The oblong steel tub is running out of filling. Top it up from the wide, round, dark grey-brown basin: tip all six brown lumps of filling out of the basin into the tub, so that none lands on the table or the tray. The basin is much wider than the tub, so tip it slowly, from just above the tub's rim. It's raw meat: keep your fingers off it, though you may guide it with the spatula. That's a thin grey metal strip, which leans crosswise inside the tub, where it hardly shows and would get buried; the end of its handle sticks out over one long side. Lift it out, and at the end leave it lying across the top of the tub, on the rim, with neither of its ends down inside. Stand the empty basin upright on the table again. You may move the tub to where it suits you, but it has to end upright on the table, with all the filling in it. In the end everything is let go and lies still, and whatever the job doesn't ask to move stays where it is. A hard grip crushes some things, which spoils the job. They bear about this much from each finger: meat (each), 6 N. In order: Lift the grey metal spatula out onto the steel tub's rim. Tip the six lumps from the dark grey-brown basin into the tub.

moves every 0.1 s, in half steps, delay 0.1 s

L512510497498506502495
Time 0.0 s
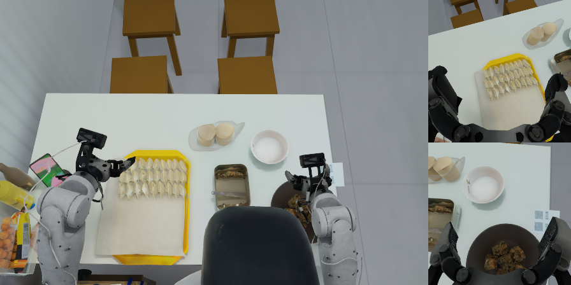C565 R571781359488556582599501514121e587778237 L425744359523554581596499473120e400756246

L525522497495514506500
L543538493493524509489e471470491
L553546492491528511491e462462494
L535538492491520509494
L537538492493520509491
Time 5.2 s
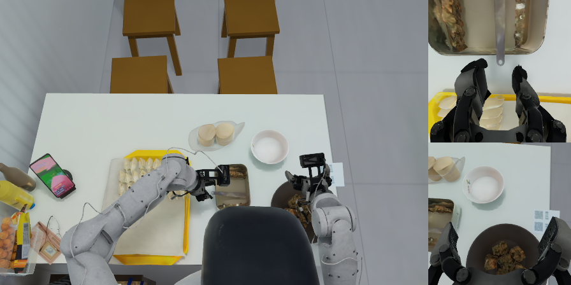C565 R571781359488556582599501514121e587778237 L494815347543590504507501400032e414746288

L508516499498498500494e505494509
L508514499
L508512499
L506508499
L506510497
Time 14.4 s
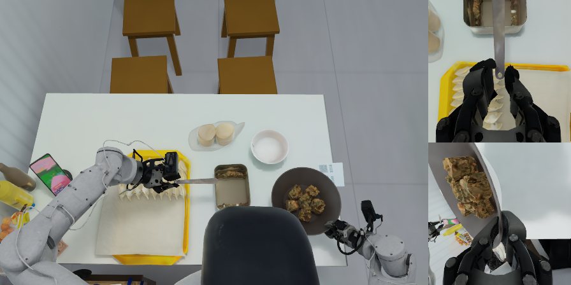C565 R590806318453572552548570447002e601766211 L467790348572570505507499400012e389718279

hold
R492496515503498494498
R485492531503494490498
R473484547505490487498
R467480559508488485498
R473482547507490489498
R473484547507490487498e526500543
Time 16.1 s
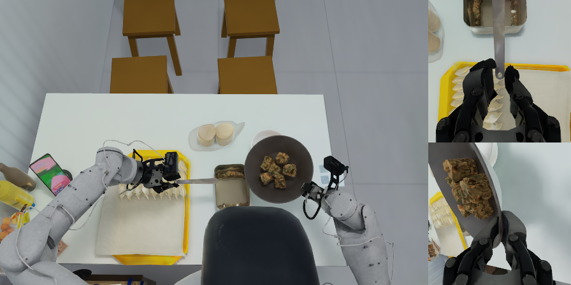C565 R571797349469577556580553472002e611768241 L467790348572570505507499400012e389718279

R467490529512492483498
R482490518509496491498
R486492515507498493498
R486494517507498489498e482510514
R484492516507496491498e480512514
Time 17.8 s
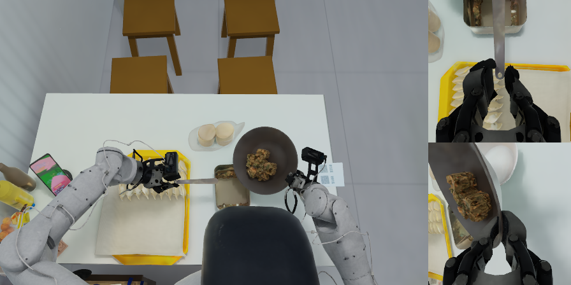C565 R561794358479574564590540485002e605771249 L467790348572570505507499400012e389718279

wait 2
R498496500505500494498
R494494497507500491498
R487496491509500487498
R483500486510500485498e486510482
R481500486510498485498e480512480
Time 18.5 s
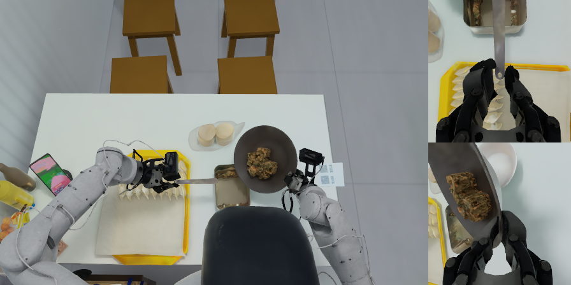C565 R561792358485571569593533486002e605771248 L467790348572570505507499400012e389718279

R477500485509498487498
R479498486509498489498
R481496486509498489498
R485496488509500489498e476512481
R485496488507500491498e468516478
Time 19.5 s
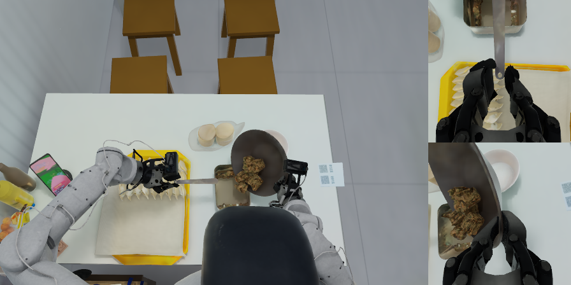C565 R555790354498561579598517490002e598775242 L467790348572570505507499400012e389718279

R491500491502500496498
R491498491502500496498
R489496491503498494498
R491496493503500494498e476508483
R493498493503500494498e472508481
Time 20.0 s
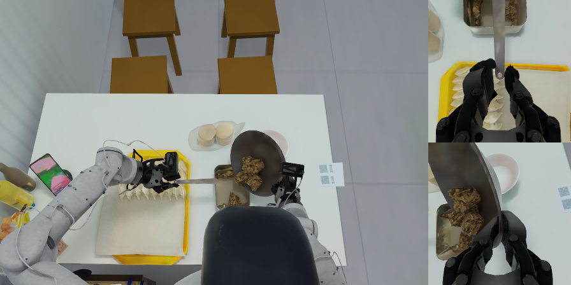C565 R554788353501558581599512491002e594776240 L467790348572570505507499400012e389718279

R491498491504500496498
R493496491504500496498
R491496491505498494498
R493496491505500494498
R493498491503500494498e480504484
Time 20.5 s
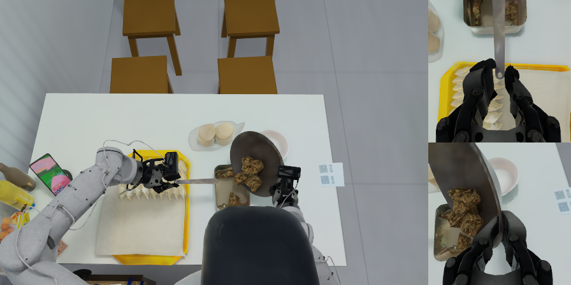C565 R553787351503555584599508491002e590777237 L467790348572570505507499400012e389718279

R493496493503500494498e476506481
R493498491502500496498
R493498491504498496498
R491498491505498494498
R493498491503500494498
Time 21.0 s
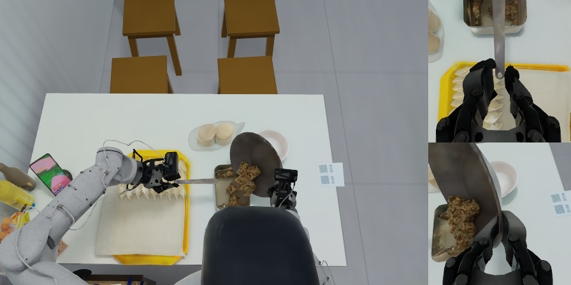C565 R552785350506551586600503491002e588778234 L467790348572570505507499400012e389718279

R491498491503500494498e485502486
R491500491503500494498e482502482
R489502491502498496498
R489502491503498494498
R491502489503500494498
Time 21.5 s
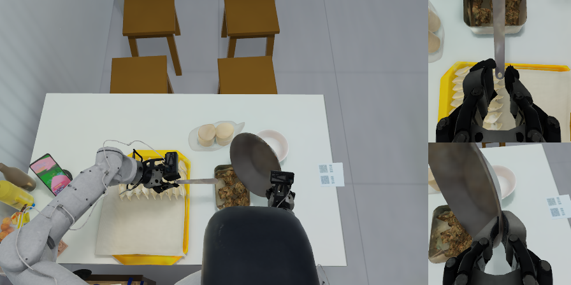C565 R551783349509547588600499491002e585778232 L467790348572570505507499400012e389718279

R491504489503500494498
R491504491503498494498
R491504491503498494498e488500483
R491504489503500492498e484500480
R487504487503500494498
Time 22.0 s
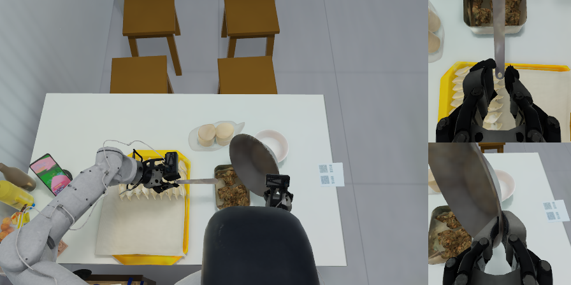C565 R549782348511543590599493491002e585778230 L467790348572570505507499400012e389718279

R483504486505498492498
R483502486505500490498
R483504486505500490498
R483506486503498492498
R487508489e484498478
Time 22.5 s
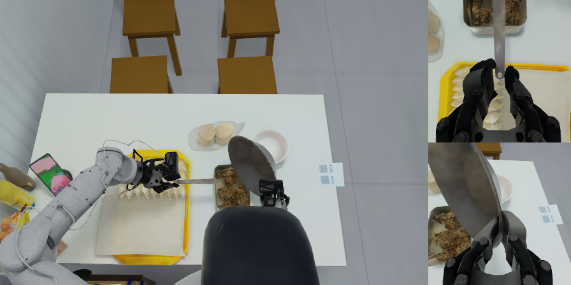C565 R547780346514536592599486490002e583778228 L467790348572570505507499400012e389718279

R489506489503500494498e480498478
R491504487505502494498
R489506489503500494498
R489506491
R493506493
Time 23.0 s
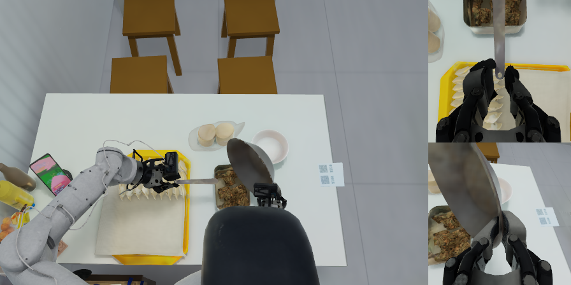C565 R545780344516532593598482489002e580778225 L467790348572570505507499400012e389718279

R495508493e493498489
R496508496e493498489
R498508496
R498506498
R498506496
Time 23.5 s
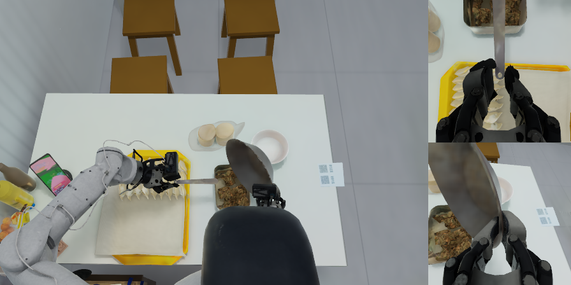C565 R544780344516532593598482489002e579778224 L467790348572570505507499400012e389718279

R498504498
hold
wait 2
R510500497497502506498
R523500496493504511498
R545496495486506521498
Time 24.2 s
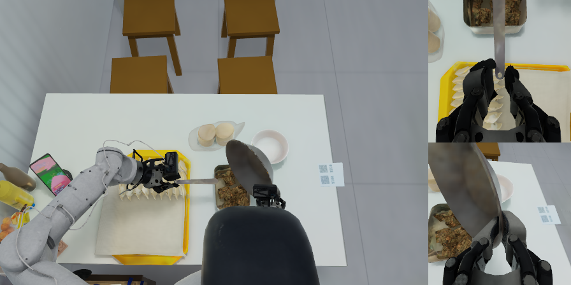C565 R545781343516535593598484489002e579777223 L467790348572570505507499400012e389718279

R557494494481508526498
R565490495483512528498
R563492495483512528498 Le499484506
R561496491483512528498 Le499480506
R560500488485512529498
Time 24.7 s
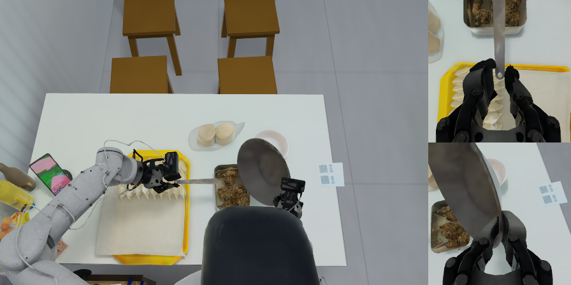C565 R557781341511554584598506483002e580777222 L467790348572569505507499400012e389717279

R552514482485512531498
R547526475487512531498
R543538471487512531498 L510508503
R544544467487514531498 L520514504500500498490
R542546464487514531498 L540526506500500496490e519500528
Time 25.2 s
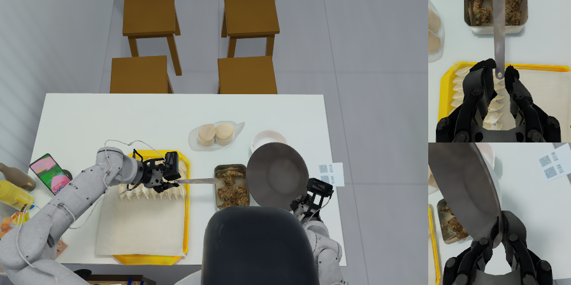C565 R568788335501566575591530472002e578776217 L468791349572569505507500400012e390717281

R540548464488514533498 L547538509e526506535
R542548464488514533498 L549540507500502498490
R542550462487514531498 L551538510
R540550462487512531498 L551542508498502498490
R538550464486512533498 L553540508498502496490
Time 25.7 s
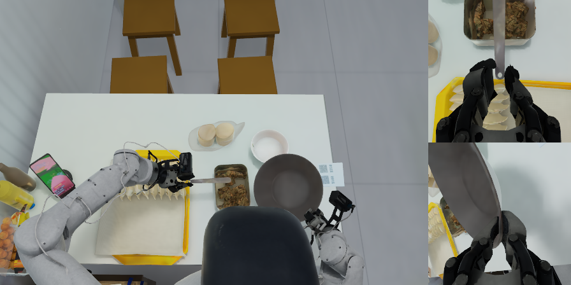C565 R576799327488572568575552459002e572773209 L479799351574567506508500400012e396721287

R540550464484514533498 L551540510
R540550464487514531498 L551540510500500498490
R540552466489510531498 L551538510
R538552468487508529498 L548536507500502496490
R528534481492506517498e528498497 L532524503
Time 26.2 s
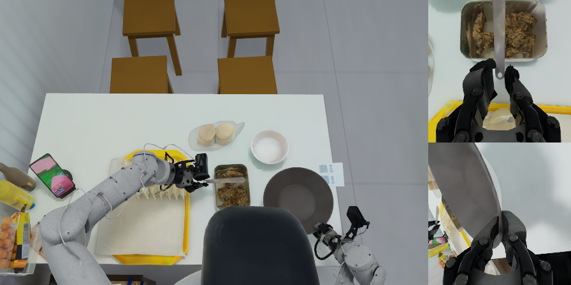C565 R584812317472574561553565446002e570772209 L492808354576565506508500400012e405727294

R519528488495504513498e533496492 L518518502
R516536484493502513498 L514514504e515494514
R518536484493502511498 L514512502e515494514
R513526489497500510498 L510508501
R509514495499500506498e525494495 L508504503
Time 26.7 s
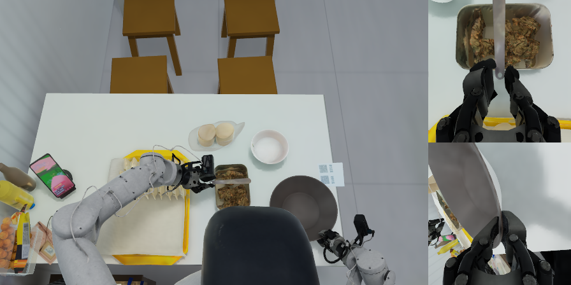C565 R589821313465574558544567440002e575772208 L497812355577564505507499400012e410729296

R506512497e527492491 L504502500
R503514494498498502498
R500514496
R502510498500500504498
R500508500
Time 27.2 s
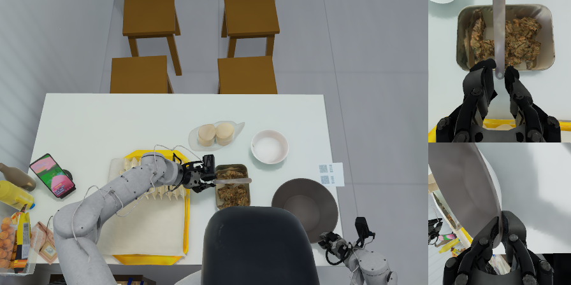C565 R590825312463574557542568440002e578771208 L497812355577564505507500400012e411729297

R502510500e516496498
R504510502500500502498e519496496 Le503488508
R500508498 Le503486508
hold
hold
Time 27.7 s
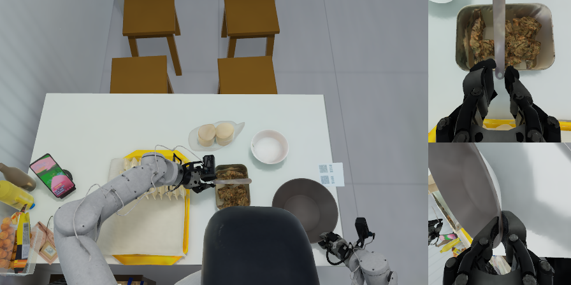C565 R591826313463573557541568440002e580771208 L497812355576564505507500400012e411728298

hold
hold
hold
hold
hold
hold
